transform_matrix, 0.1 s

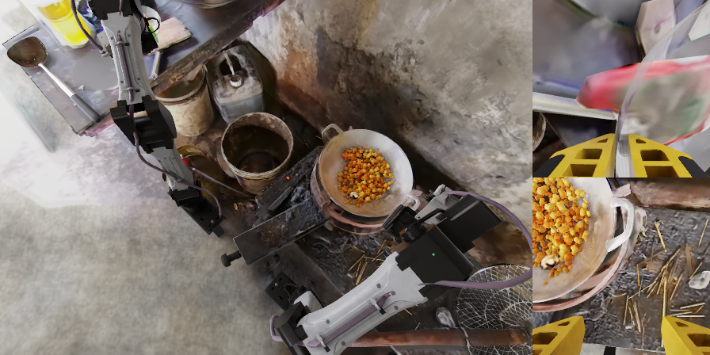R 272 -270 311, 49 0 -87, 3 -100 1, 48. L 203 575 317, 16 51 -85, 27 80 53, 6. Camera -30 -124 907, 27 25 -93, 68 -73 0
right matrix: 0.870 0.031 0.492 0.272 0.034 -0.999 0.003 -0.270 0.492 0.014 -0.871 0.311; gripper: 0.048
left matrix: -0.948 0.273 0.163 0.203 0.318 0.802 0.505 0.575 0.007 0.531 -0.847 0.317; gripper: 0.006

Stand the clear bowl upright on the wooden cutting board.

right matrix: 0.869 0.032 0.493 0.272 0.035 -0.999 0.003 -0.270 0.493 0.014 -0.870 0.311; gripper: 0.049
left matrix: -0.897 0.380 0.228 0.248 0.443 0.765 0.468 0.580 0.003 0.520 -0.854 0.307; gripper: 0.000
